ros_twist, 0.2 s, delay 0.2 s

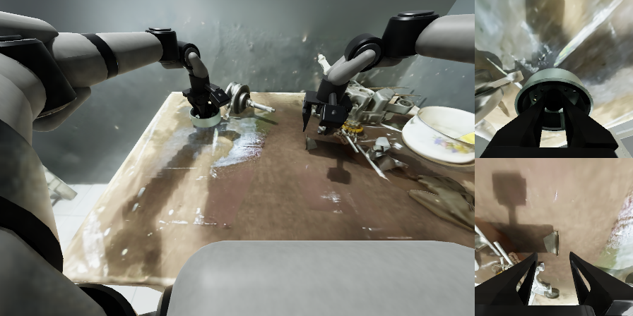R 450 -155 60, -1 2 -100, 28 96 2, 55. L 577 173 29, 0 0 -100, -71 70 0, 29. Base. Camera 64 60 338, 70 1 -71, 0 -100 -1

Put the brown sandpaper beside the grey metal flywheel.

right_twist: {linear: {x: 0.006, y: -0.003, z: -0.015}, angular: {x: 0.00, y: -0.02, z: 0.00}}
right_gripper: {position: 0.055}
left_twist: {linear: {x: 0.006, y: -0.008, z: 0.035}, angular: {x: -0.03, y: -0.03, z: 0.01}}
left_gripper: {position: 0.044}
cmd_vel: {linear: {x: 0.000, y: 0.000}, angular: {z: 0.00}}
